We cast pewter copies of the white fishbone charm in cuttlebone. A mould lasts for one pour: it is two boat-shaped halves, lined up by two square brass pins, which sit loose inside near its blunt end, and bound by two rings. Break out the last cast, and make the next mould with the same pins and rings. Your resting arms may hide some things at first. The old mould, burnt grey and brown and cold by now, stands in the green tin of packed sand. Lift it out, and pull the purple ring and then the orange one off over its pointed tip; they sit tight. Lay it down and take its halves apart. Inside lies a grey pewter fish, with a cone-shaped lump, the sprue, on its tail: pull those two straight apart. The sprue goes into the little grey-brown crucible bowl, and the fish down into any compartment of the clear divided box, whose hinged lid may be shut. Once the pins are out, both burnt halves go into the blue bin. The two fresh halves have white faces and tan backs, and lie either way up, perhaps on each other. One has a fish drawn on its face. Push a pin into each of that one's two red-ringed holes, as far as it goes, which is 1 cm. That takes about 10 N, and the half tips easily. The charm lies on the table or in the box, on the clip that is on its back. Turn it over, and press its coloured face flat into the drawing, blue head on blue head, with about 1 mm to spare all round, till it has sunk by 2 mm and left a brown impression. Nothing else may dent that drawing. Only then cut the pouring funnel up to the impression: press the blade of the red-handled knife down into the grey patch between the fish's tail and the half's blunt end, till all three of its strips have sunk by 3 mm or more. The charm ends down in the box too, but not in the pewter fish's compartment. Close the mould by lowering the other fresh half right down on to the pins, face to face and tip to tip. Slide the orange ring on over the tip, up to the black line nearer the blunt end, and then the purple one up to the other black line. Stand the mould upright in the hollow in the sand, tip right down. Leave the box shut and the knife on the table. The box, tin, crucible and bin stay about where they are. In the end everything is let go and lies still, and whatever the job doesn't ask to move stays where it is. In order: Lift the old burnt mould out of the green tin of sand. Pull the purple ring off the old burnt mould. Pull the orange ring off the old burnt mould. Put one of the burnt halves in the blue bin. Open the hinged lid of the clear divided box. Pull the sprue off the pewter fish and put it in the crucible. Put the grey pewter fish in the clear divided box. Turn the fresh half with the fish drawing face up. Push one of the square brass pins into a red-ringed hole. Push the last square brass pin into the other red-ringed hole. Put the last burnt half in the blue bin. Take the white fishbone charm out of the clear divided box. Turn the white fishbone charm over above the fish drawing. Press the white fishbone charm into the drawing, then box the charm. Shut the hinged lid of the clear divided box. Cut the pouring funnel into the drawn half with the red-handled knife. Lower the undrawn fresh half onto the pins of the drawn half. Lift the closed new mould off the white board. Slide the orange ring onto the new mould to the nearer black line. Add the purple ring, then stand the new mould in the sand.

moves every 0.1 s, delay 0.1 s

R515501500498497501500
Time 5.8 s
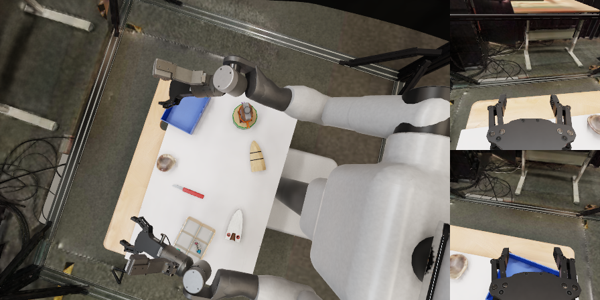C586 R452675309418556512512497599072e580669292 L424680199412528539541501591072e558673149

R530503500496494501500
R538504503496493501500
R526502502497495501500
R526504502498497501500
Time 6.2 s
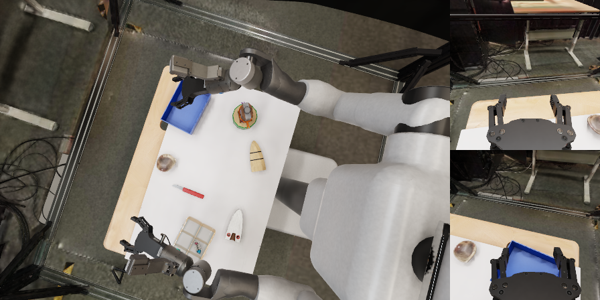C586 R464676309417555502504503600072e593669295 L424680199412528539541501591072e558673149

R532505499497496503500
R538508500497495503500e548492508
R527506501499497501500e534492508
R526507501500498502500
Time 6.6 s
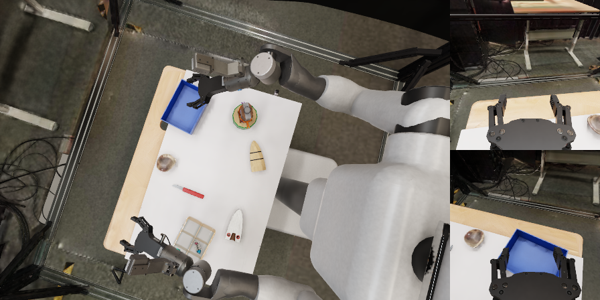C586 R475678309415552495498506600072e608667297 L424680199412528539541501591072e558673149

R530507497499497504500
R538513498499497503500
R526508499
R527508499499499502500
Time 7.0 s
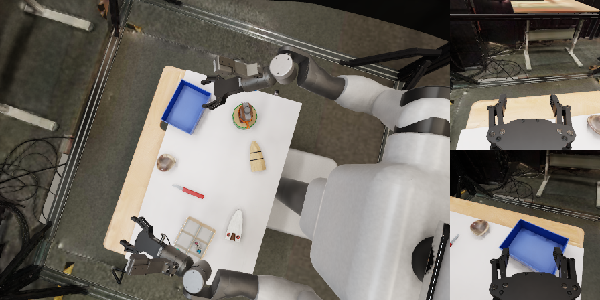C586 R487681307413548491494507600072e622663295 L424680199412528539541501591072e558673149

R531507498499498505500
R538513498499498504500
R526509499
R526508499499498502500
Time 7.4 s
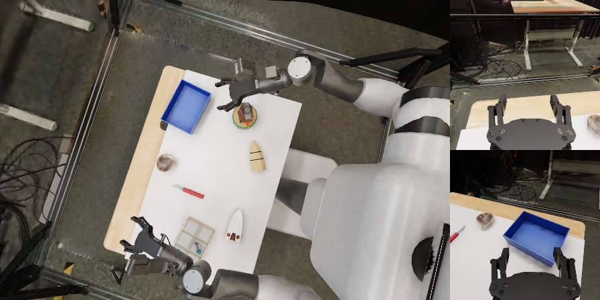C586 R498684307410543488491508599072e634657290 L424680199412528539541501591072e558673149

R531507497499497504500
R538513498499498503500
R526510500
R526510500499499502500
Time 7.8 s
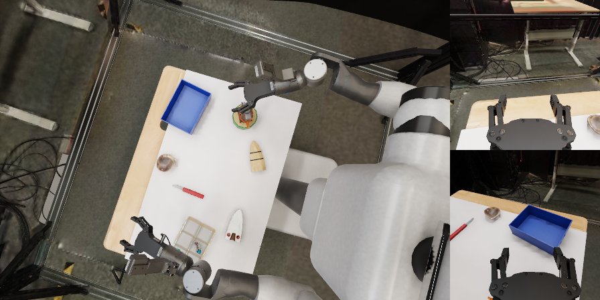C586 R509686305409538485487508599072e643652285 L424680199412528539541501591072e558673149

R531509498499497505500
R538514499498498503500
R527510501
R526509500499499502500
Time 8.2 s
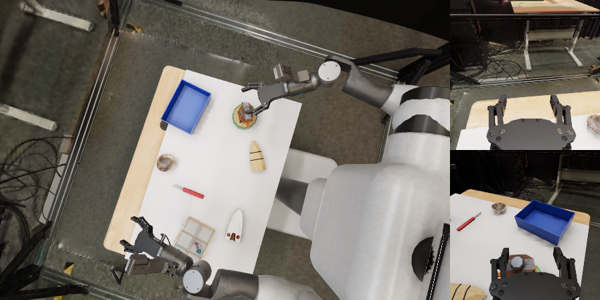C586 R520689304407532481483509598072e649646280 L424680199412528539541501591072e558673149

R527507498500498504500
R528511500499499502500
R522508500499499502500
R518506500
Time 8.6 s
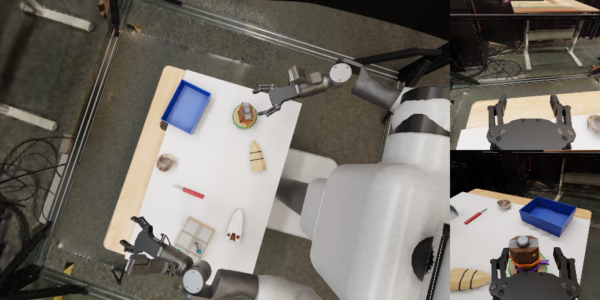C586 R531692303406527478479508598072e652642276 L424680199412528539541501591072e558673149

R513508499501501502500
R509508499503503503500
R507509497503503503500
R505507497502503503500
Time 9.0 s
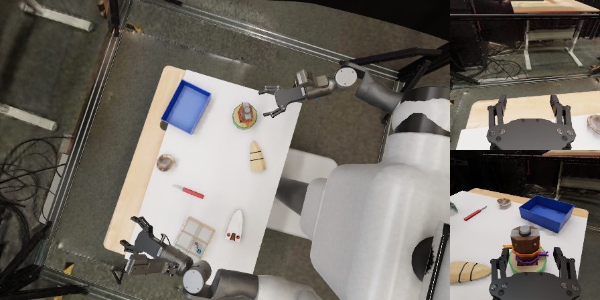C586 R535695303405524481482504598072e653642272 L424680199412528539541501591072e558673149

R505507498502502502500
R505506498502502502500
R505506498502503502500
R503505498
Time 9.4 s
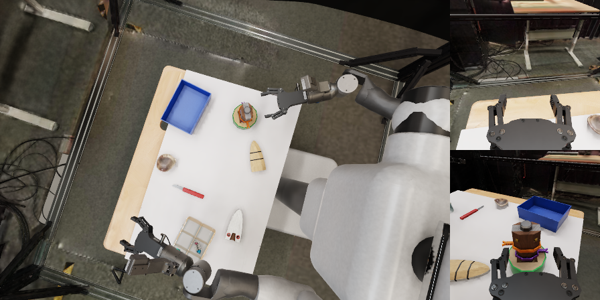C586 R536697302403521485485500599072e653642269 L424680199412528539541501591072e558673149

R502502499
hold
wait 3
R486501495500498501500
R474502491501496501500
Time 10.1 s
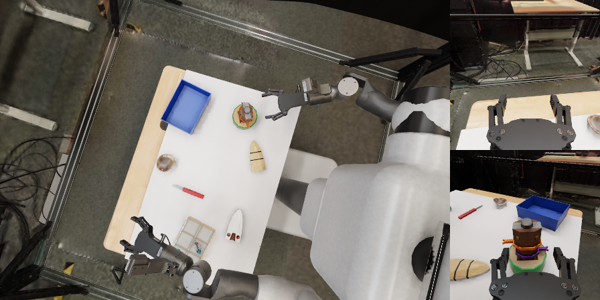C586 R536698301403521485485500599072e652643268 L424680199412528539541501591072e558673149

R478501493501496501500
R483501496
R483504496
R487502496
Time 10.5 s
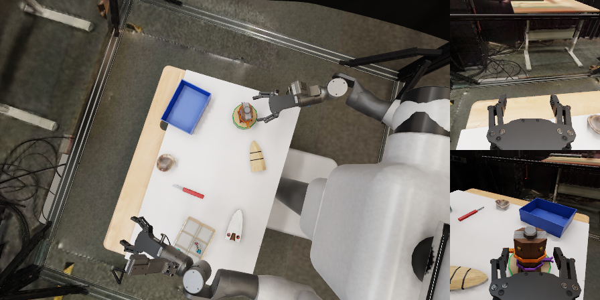C586 R527698299404521483482499598072e649647271 L424680199412528539541501591072e558673149

R489502497
R488503498
R488502498
R493501499
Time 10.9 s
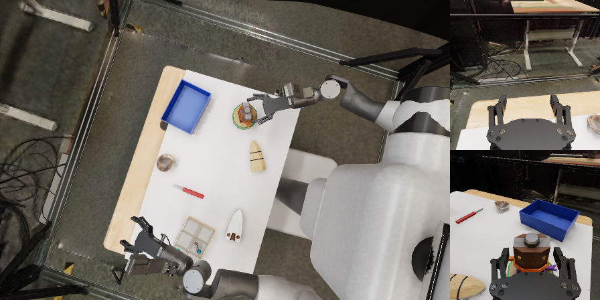C586 R524699298404520482482499598072e647650271 L424680199412528539541501591072e558673149

R494502499
R493502498
R492502498
R492502498
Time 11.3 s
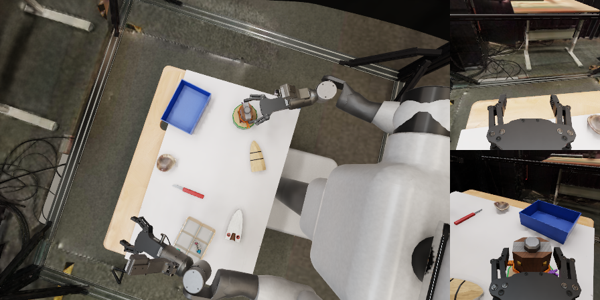C586 R521700298404520482482499598072e645651271 L424680199412528539541501591072e558673149

R492502499
R495501499
R498501500500500500460
R499501500500500500460
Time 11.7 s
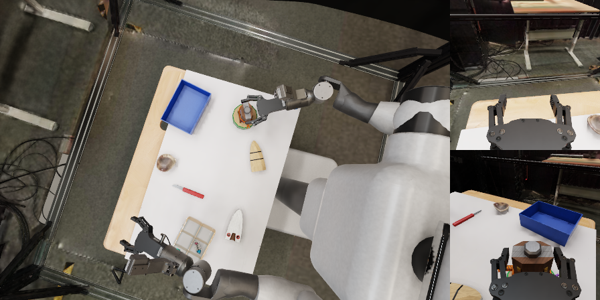C586 R519700297404520482482499598061e644653272 L424680199412528539541501591072e558673149

R499501500500500500460
R499500500500499500460
R499500500500499500460
R500501500500500500460
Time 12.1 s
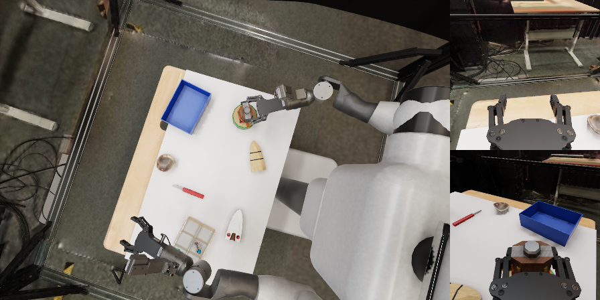C586 R519700297404520482481499598058e644652272 L424680199412528539541501591072e558672148

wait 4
R500485500 L509500502501504494500
R500470500 L519500504501509487500
R499473500 L512496499500506492500
R499472500 L511495498500506493500
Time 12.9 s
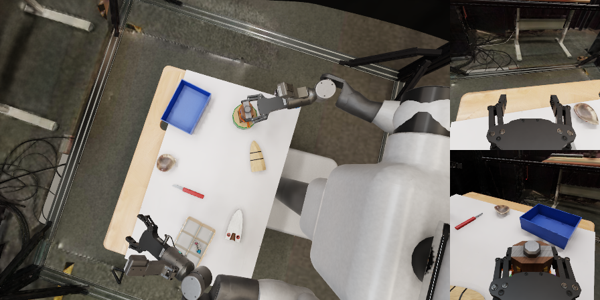C586 R519695297404521482482500598058e646651272 L429681201419537546547494588072e558672146

R500467500 L518499502500509488500
R500471500 L511496499500506492500
R498482492507496502490 L511495499500506492500
R496486485512493503490 L519499502500509487500
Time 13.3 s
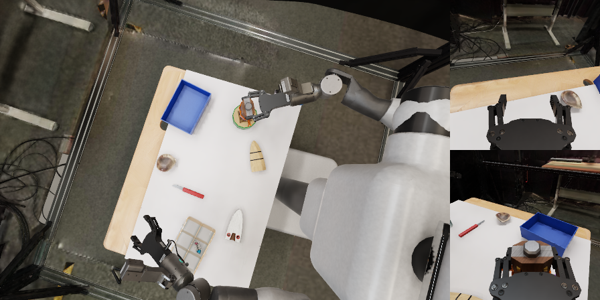C586 R519685297404521482481498598058e648648272 L435681202430547554554486583072e555671142

R493488480515491506490 L520496501500510486500
R493496478516490506490 L520496501501510486500
R493500477516490505490 L520496501501510486500
R493500478516491505490 L519498500500510486500
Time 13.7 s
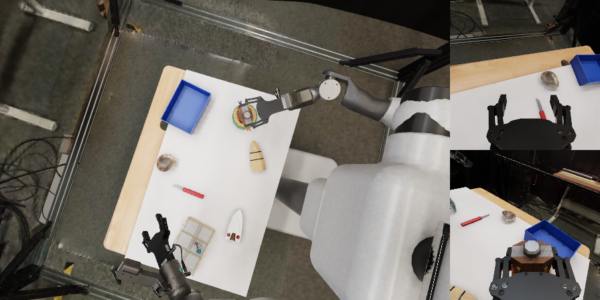C586 R517684289405520475470476592058e648648274 L445680204450559564561472574072e548667136

R493499478516491506490 L520498500500510486500
R492498478516490506490 L520500498499510486500
R492499478516490506490 L521503497498511485500e471453452
R492499478516490506490 L519503496498510485500
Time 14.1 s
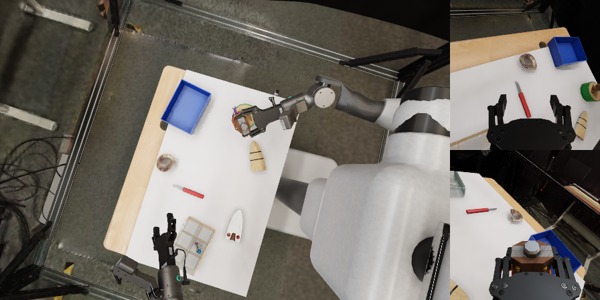C586 R514685281408522468461453579058e647650275 L455679207474564572564456562072e539657122

R493499478515490505490 L519503497498510486500
R493499478515491505490 L520502498499510486500
R493498477516491506490 L521501499499510485500e473458485
R493497477516490506490 L520501498499510485500e473458490
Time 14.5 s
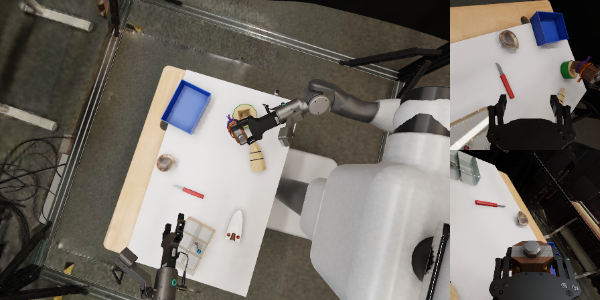C586 R511688271412525460455432557058e644652277 L466679208504566575561439551072e527640113

R492497477515490506490 L518500498499511486500
R492497478516490506490 L519500499499510486500
R493498477516490506490 L519500499499510485500
R493497477515490506490 L520500498500510485500
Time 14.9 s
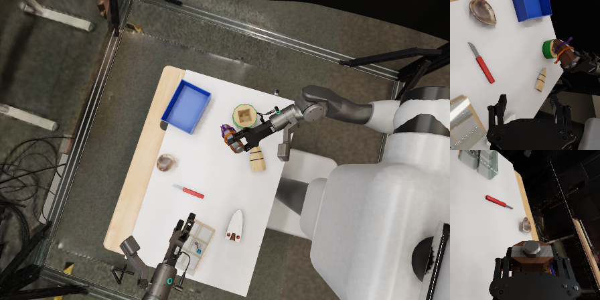C586 R509689263416530455453418533058e641654279 L476678209531561573553426540072e518628112

R493498477515490506490 L508501497499505492500
R492498478516490506490 L502501502
R492498477516490506490 L501499503e494488501
R493497477515490506490 L501500502e494486500
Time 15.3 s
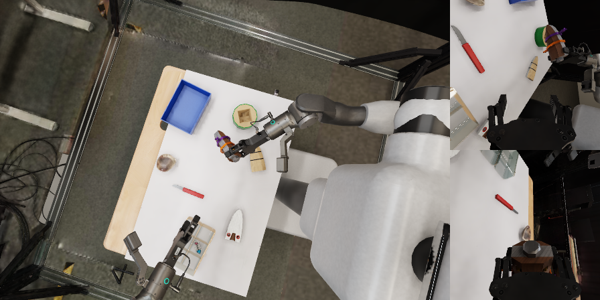C586 R506690255420536452456410506058e638657281 L478678209538559571549422538072e513622114

R493497477515491506490 L499501498
R493498477516491506490 L498500497
R493498477515490506490 L499499499
R493498477515490505490 Le496486499
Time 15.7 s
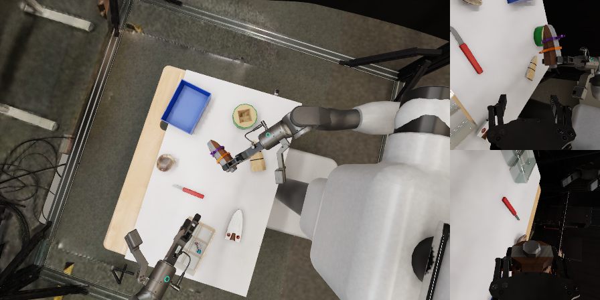C586 R504692246424542450464409480058e633660284 L478679209538560570550422539072e512619114

R493499478516490505490 Le495484500
R493498477516490506490 L499500498
R493498478516491506490
R493498477515491506490
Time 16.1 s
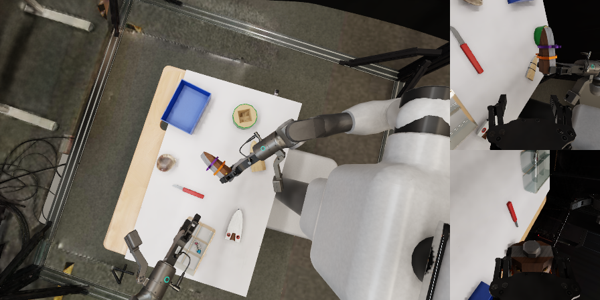C586 R501693238428549452473415454058e626663287 L478679209538560570550423539072e511616114

R493498477515490505490
R493500478516490505490 Le496486501
R493500478516490506490 Le495485501
R494500477515491505490 L499501498
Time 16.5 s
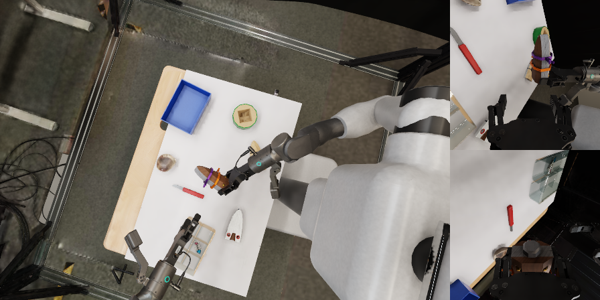C586 R499694231430555454485426435058e619666289 L478679209538559571550422538072e511614114

R493500477515491505490
R493500476515490505490
R494500479514491505490
R495499482512493504490 Le496488502
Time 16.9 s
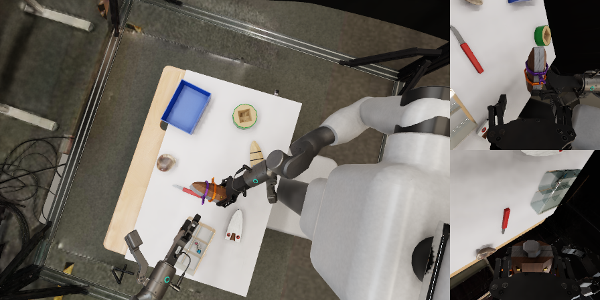C586 R496696221432561459500444417058e608669289 L478679209538560570550423539072e510612114

R496499486510494503490 Le496487502
R497498491505496502490
R497498494504497502490
R497499494505497502490
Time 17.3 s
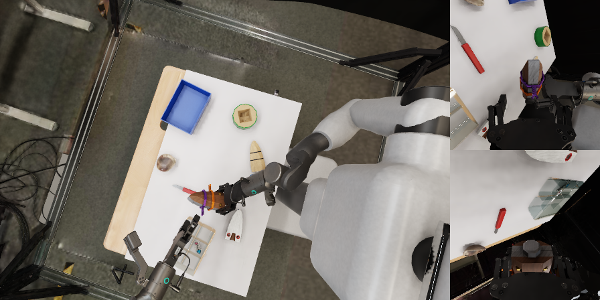C586 R495696218433563461507453412058e602671287 L478679208538560571550423539072e510610115

R497499492506497502490
R497499492506497502490 Le496489503
R497499492505497502490 Le496488504
R497499494504497502490
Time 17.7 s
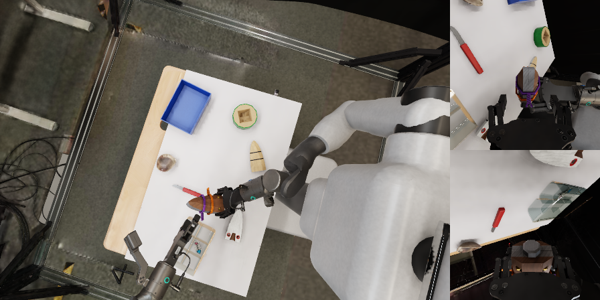C586 R494697214433565463512461409058e599671287 L478679208538560570550423539072e509608115

R498498497
R499498499
R499498500
R499498500
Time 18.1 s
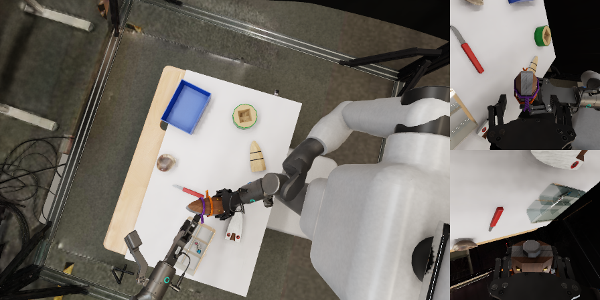C586 R494697214434565463514463408058e597671286 L478679208538560570550423539072e509607115

R499498500
R499498500
R499498500
R499498500
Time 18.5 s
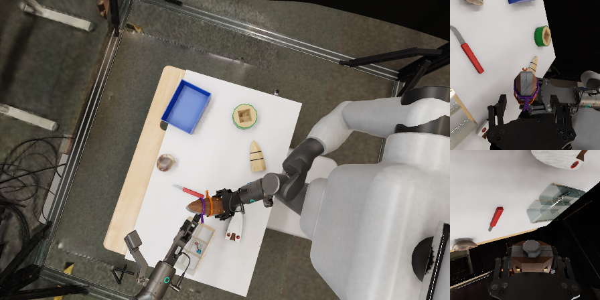C586 R494696213433565463514463408058e597671286 L478679209538560571550423539072e508607116

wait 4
L505509509500501501500
L510519518
L513520519
L511515515
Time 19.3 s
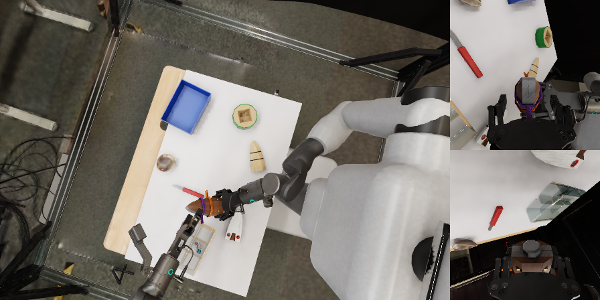C586 R493696213433565463514463408058e597671286 L481684214538560570551423538072e507609117

L505507508501500500460
L503503502500500500460
L500501499500500500460
L500500499500500500460
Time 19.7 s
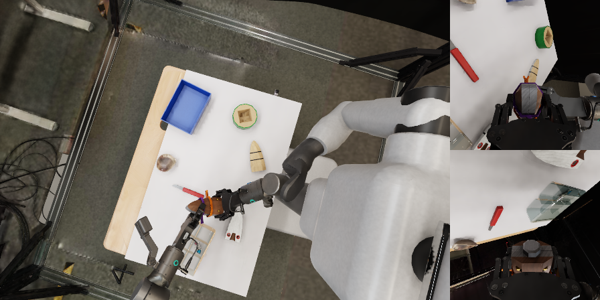C586 R493696214433565464514463408058e597671286 L482686216538560571551423538050e507610118

L500500499500500500460
L500501499500500500460
L496498499
L492496500
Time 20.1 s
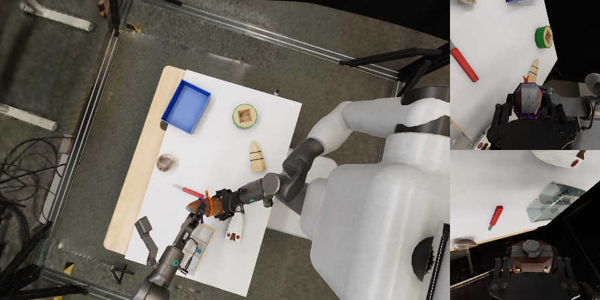C586 R493696213433565463514463408058e597671286 L482685216538559571551422537050e506610119

L484491501
L477487502
R501501500 L472484503e489488514
L472483504e488487516
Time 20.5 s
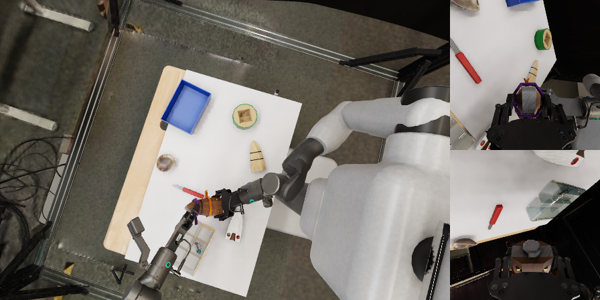C586 R493696214433565464514463408058e597671286 L477682216539559570550422538050e504609122

L471483503
L473485502
L483491502
L493497501
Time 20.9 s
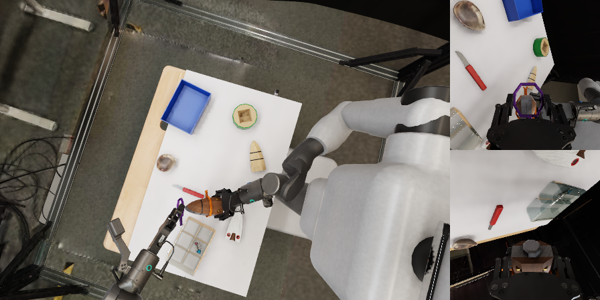C586 R493696214433565464514463408058e597671286 L466676217538559571551423537050e501605127

hold
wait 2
L506483486501500506490
L511467472503499511490
L509477463504498513490
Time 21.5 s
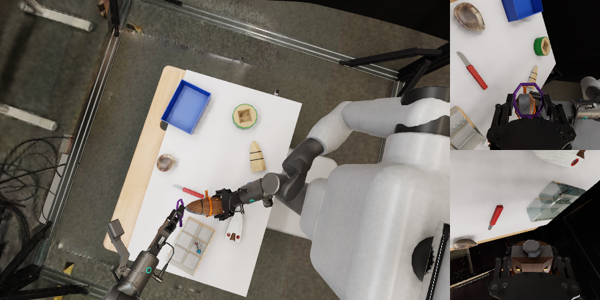C586 R493696214433565464514463408058e597671286 L468670213534561571557426536050e505603122

L510498464502498513490
L512509466501498512490
L512512466502498511490
L512516467502498511490
